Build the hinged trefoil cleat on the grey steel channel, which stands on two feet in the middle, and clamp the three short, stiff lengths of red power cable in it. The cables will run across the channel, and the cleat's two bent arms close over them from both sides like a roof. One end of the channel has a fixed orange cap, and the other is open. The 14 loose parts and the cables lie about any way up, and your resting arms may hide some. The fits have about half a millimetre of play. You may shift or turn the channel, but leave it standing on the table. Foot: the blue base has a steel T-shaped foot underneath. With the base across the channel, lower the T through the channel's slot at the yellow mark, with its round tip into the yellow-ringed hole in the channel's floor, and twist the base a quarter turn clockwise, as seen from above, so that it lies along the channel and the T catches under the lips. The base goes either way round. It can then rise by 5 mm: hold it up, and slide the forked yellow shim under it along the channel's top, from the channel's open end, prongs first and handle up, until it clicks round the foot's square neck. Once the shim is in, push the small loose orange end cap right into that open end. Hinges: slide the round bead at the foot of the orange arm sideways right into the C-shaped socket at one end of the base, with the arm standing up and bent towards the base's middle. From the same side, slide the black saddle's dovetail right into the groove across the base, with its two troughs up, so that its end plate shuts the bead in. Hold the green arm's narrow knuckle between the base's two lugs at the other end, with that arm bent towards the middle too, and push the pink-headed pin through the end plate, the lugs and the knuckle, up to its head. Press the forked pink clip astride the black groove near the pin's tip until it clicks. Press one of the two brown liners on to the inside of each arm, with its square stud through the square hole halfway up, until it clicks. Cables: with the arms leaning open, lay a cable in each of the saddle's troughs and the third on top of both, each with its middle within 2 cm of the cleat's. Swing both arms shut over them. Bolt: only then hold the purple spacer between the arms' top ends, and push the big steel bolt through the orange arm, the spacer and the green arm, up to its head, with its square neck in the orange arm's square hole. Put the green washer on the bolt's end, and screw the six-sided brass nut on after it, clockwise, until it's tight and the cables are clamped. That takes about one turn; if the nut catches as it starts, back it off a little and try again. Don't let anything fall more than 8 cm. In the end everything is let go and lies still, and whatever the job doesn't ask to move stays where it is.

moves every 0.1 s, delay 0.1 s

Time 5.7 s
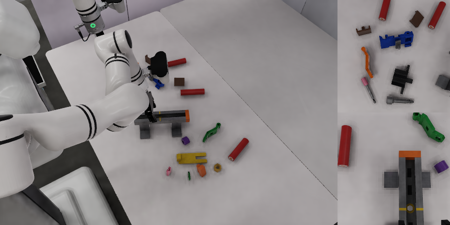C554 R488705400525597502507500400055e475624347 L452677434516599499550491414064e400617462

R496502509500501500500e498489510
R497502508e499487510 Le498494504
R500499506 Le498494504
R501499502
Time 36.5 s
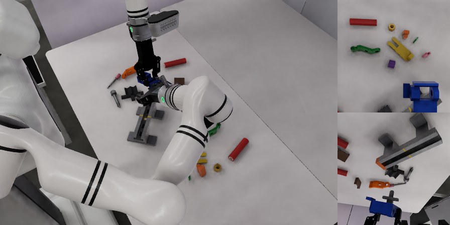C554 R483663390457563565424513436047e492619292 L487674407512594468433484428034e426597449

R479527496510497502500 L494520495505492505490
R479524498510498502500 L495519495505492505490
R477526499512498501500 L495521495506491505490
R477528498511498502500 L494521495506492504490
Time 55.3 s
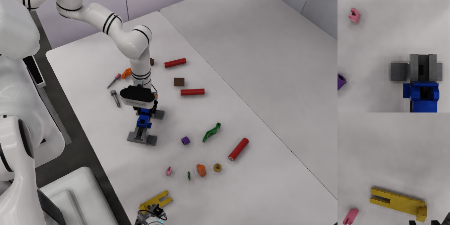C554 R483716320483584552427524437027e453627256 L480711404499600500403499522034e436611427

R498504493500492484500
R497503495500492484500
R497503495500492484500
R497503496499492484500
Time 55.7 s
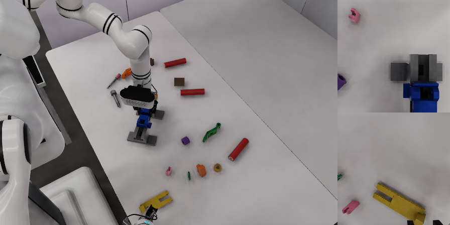C554 R483717318499586551447543426030e440626253 L480711404499600500403499522034e436611427

R495504496499493485500
R495503496499492484500e465501503
R495503496498493484500e464501505
R495502497498494485500
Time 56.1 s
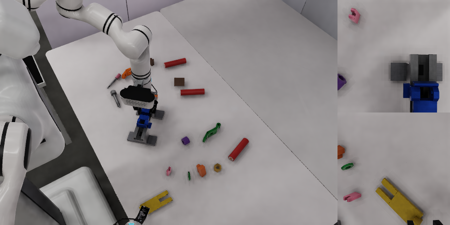C554 R482718317514586550469551420030e428625253 L480711404499600500403499522034e436611427

R494501497498493485500
R494501496497493484500
R494500497497494484500
R493500497497494485500
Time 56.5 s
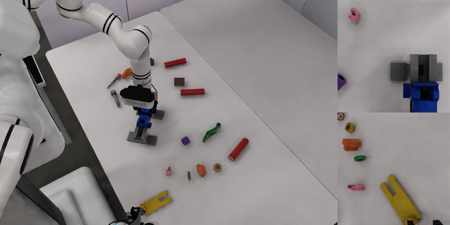C554 R480719317526583549490553416030e416624255 L480711404499600500403499522034e436611427

R494499497496494485500
R494499497495495485500
R493498498495495485500
R492498498494495485500
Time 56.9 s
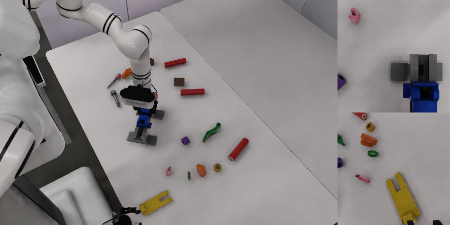C554 R478718317542577548515546412030e408620257 L480711404499600500403499522034e436611427

R493498495494495485500
R493498495493495485500e538482471
R496498491492494485500
R499493496490490481500
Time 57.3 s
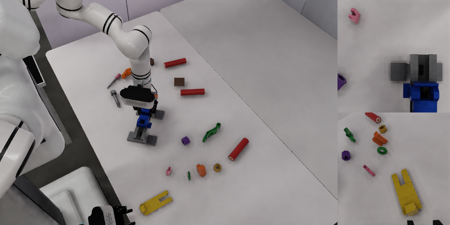C554 R473718317553573544527535410030e410615253 L480711404499600500403499522034e436611427

R494496500491493484500
R491500502492494487500
R493501501493496489500
R494501501494497491500e485507512
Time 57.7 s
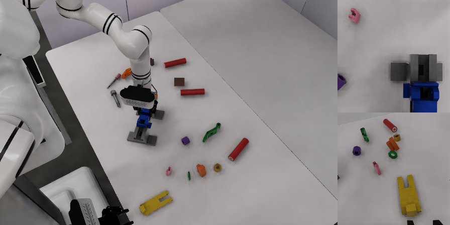C554 R471716316563565542543515411030e409617255 L480711404499600500403499522034e436611427

R494503501495497493500
R494504500495497494500
R494504501495497494500
R496503501497498496500
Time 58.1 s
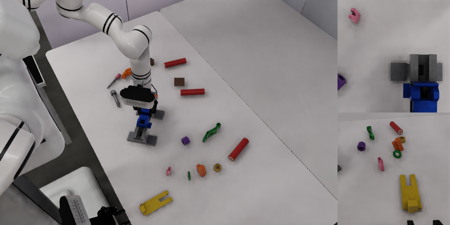C554 R469717317568561540549503413030e405620258 L480711404499600500403499522034e436611427

R498502501
hold
hold
hold
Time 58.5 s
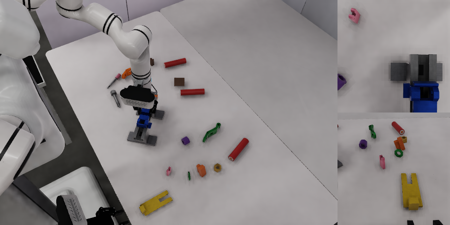C554 R468718317569561539550500413030e404621260 L480711404499600500403499522034e436611427

R508502506
R515505511499500500500
R519506514
R517507513
R514506511
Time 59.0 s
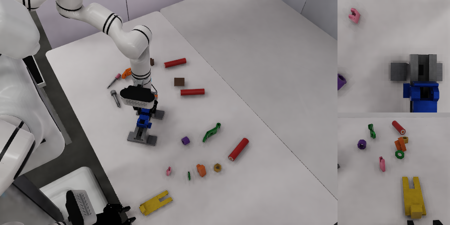C554 R473720320569561539550499413030e404624262 L480711404499600500403499522034e436611427

R511506508
R508506506
R508505504e498507507
R507505504e498506507
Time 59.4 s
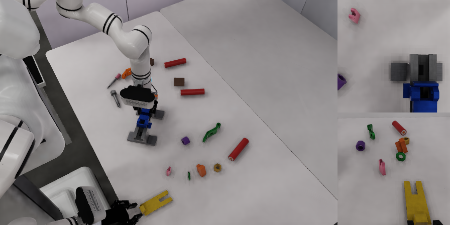C554 R478723324569561539549500413030e405628264 L480711404499600500403499522034e436611427

R503504503
R503504502499500500492
R505504502499500499492
R504503503500500500495
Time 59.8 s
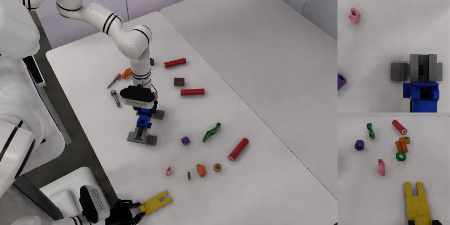C554 R480725324569561538549499413024e405630266 L480711404499600500403499522034e436611427

R503502502500500500493
R503501501500500500494
R502501500500500500487
R501501500500500500490
